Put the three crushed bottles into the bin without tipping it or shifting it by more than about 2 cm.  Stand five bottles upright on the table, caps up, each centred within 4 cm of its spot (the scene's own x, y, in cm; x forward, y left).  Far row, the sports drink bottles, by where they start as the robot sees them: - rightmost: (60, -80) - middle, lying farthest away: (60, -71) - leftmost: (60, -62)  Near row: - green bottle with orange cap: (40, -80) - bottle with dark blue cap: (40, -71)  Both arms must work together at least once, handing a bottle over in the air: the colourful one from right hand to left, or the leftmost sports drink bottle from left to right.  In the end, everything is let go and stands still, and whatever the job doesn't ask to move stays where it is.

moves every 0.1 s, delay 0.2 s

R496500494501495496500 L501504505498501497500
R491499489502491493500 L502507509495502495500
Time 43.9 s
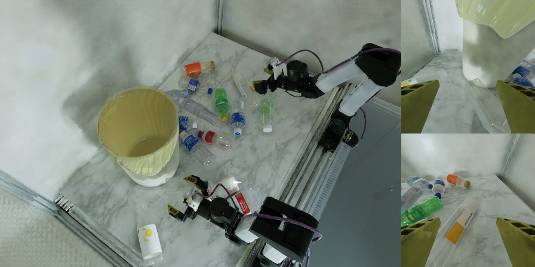C559 R563735462426536557562501578093 L480730329415512552550487585094

R487497482505485487500 L506510518492504491500
R481490476508479484500 L508507527490506490500
R476481470513473481500 L512501537487509489500
R475479466515469478500 L517503541484511486500
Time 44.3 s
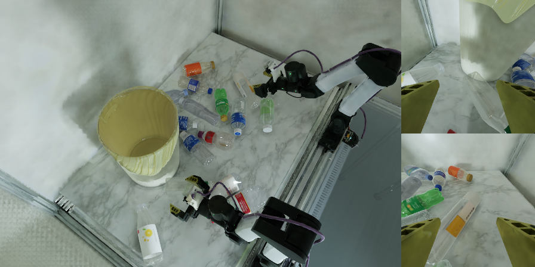C559 R562738458427545551554493584093 L482734333419523554553488584094

R478483462516466475500 L526505541482512483495
R482487460516464473500 L532508538480512480495
R488496459515463471495 L538510533477512478493
R491502458515462470495 L540509528476512476500
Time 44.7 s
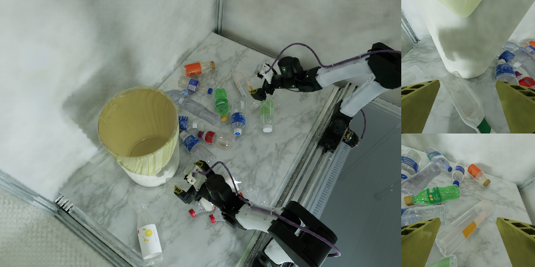C559 R554733449424555536523471593093 L489733349432540562564490576089

R495504458514461470495 L540504525477512475495
R498507458514461470500 L540501523478512473500
R502507459513460470500 L535501518480510474500
R505505460513460470500 L533502513482509475500
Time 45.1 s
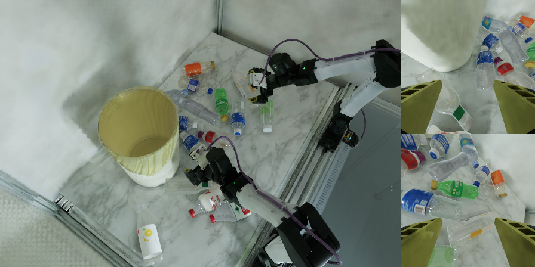C559 R549731437431570519480456587087 L498729361451563560572491568083

R507503463514460471495 L526503508485505481500
R510502465514461470495 L519501509489503486500
R512502467515461470495 L515518506492502490495
R514500470516462471500 L511534503494502492495
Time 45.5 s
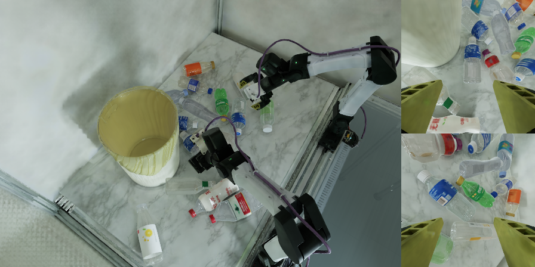C559 R547731427447584507438455564082 L503728367466577554575488565083

R514500473515464474500 L508530503497501494500
R514499476513466476500 L506521505499501497500
R510501481510472481500 L503506509
R506502484508477485500 L502499510504501500500
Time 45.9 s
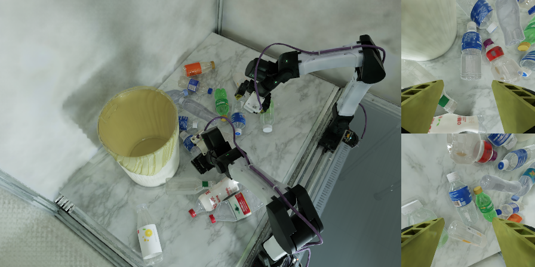C559 R547730417464593504411465530080 L505736366471583548574488566079

R506518491505485489500 L502498508503501500500
R505531496503491491500 L501498506
R503529499502495494500 L502499505
R501525500501497496500 L502499505
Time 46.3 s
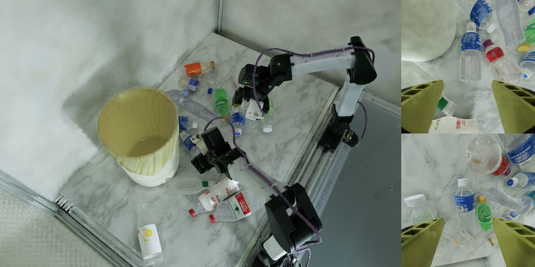C559 R546733413472596503405472512080 L505736367470582550574487566079

R498512500 L502499506
R498506500 L502499505
R499502500500499500500 L502499505
R500500499500500500500 L502499505
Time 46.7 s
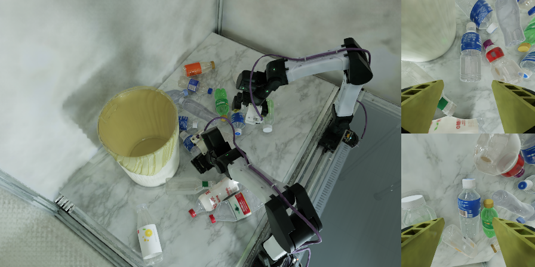C559 R546737413474596503404473510080 L505736367470582550574487566079

L502499505
L502499505
L502499505
L502499505
L501499504
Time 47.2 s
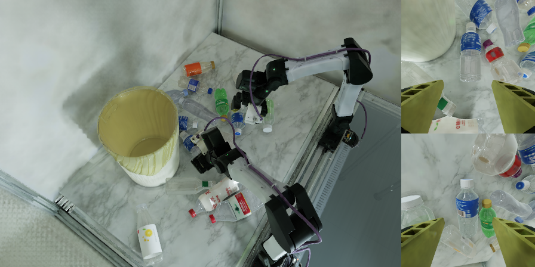C559 R545737413473596503404473510080 L505736367471581550575487565079

L501499503
L500498503
L500498503
L500498502
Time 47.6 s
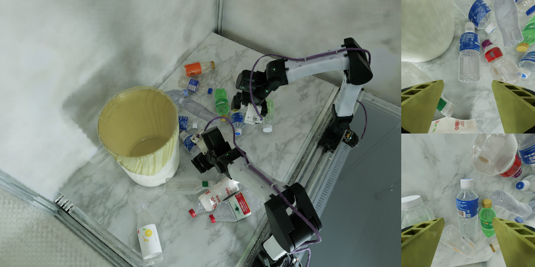C559 R545737413473596503404473509080 L505736368471581551575486565079

L500498503
L500498502
L500498502
L500498502
L500498502
L500498502
R497508500 L498503508503499502500
R492515499500500501500 L496507514505499503500
R491527499500500501505 L496522516504499503500
R489535500500500501505 L496536512501499501500
R487535501 L497541507
R486524501500500503500 L497530504
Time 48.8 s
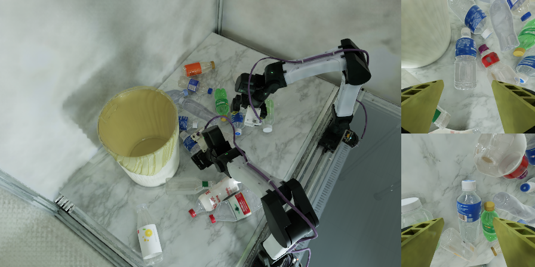C559 R545744413475597503404475509084 L505741373471579554575484564079

R485518501500500504500 L497521504
R486515501500500504500 L497517504501499502500
R489516501500500503500 L498519502
R491516501 L499520499498500500500
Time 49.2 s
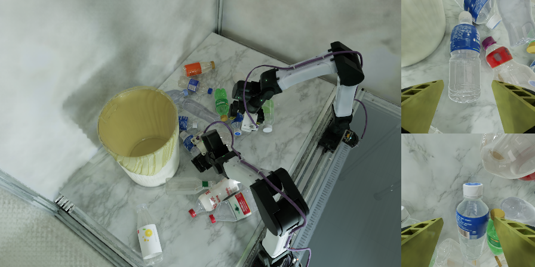C559 R543750413475597503404475509084 L504749375471579554575484564079

R492514501 L500518498
R492511501 L499514498
R492510501 L499514497
R492509501 L500514496
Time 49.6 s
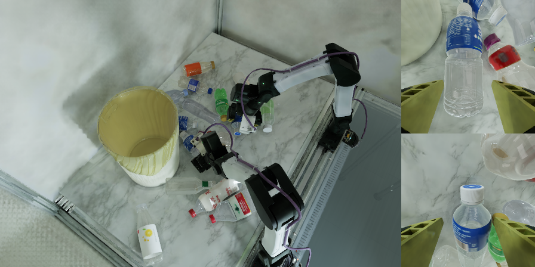C559 R542754413475597503404475509084 L504753376471579554575484564079

R493509501 L500516495497499500500
R493508501 L501515494496499500500
R494506501 L501512494497499500500
R494505501 L500508495
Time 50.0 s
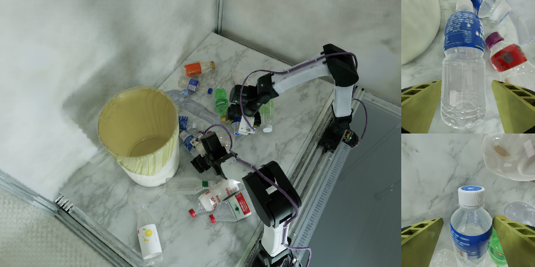C559 R542756413475597503404474509084 L504756376471580553575484564079

R495504501 L500506495
R495504501 L500507494
R495504501 L501507494
R495504501 L501507494
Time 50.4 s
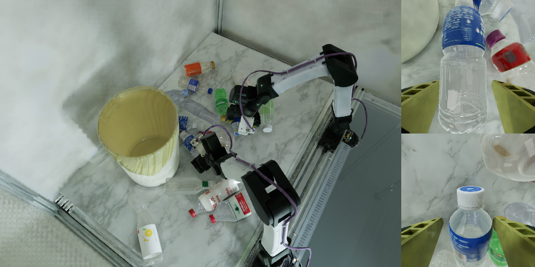C559 R541756413475597503404474509084 L504756377471579554575484564079

R495504501 L501507493
R495504501 L501507493
R496503501 L501507493
R497501501 L501507494
L501507493
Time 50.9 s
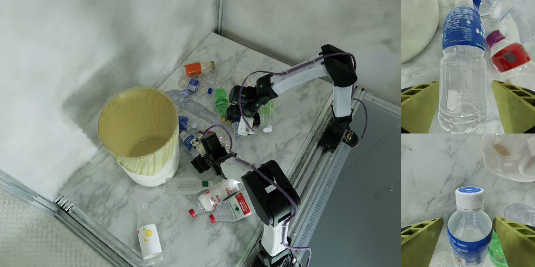C559 R541757413474597503404474509084 L504756377471579554575484564079

L501506494
L500506495
L500505495
L500505495
